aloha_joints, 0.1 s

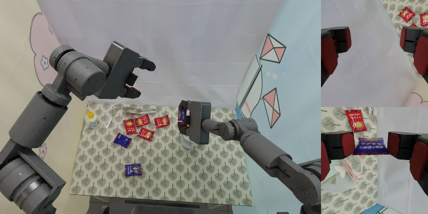R joints 50 97 107 86 2 18 -81, 559 -76 247, 53 26 -81, 84 -1 55, 47. L joints -81 106 -122 46 -4 82 85, 574 116 535, 50 -29 -82, -65 50 -57, 106. Camera 37 11 1261, 49 3 -87, 6 -100 0
[-1.407, 1.851, -2.131, 0.807, -0.067, 1.423, 1.486, 1.00, 0.881, 1.692, 1.869, 1.505, 0.042, 0.323, -1.413, 0.45]

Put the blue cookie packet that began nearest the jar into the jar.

[-1.412, 1.851, -2.135, 0.811, -0.072, 1.418, 1.484, 1.00, 0.889, 1.730, 1.832, 1.434, 0.091, 0.434, -1.339, 0.35]
